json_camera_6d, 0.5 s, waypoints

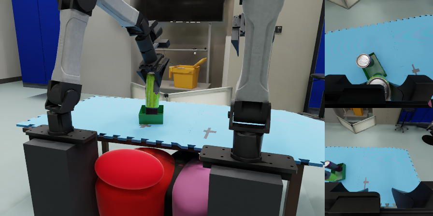R 289 -181 801, 22 48 85, 96 7 -29, 73. L -41 -102 1016, 28 69 66, 86 13 -50, 55. Camera 346, 0 -97 -26
{"right": {"position": [0.289, -0.181, 0.801], "rotation": [0.194, -0.873, 0.448, 0.956, 0.065, -0.286], "gripper": 0.073}, "left": {"position": [-0.041, -0.102, 1.016], "rotation": [0.436, -0.708, 0.556, 0.855, 0.133, -0.501], "gripper": 0.055}}

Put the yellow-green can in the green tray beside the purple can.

{"right": {"position": [0.289, -0.181, 0.801], "rotation": [0.194, -0.872, 0.449, 0.956, 0.065, -0.286], "gripper": 0.073}, "left": {"position": [-0.049, -0.127, 1.030], "rotation": [0.361, -0.776, 0.517, 0.893, 0.126, -0.433], "gripper": 0.014}}
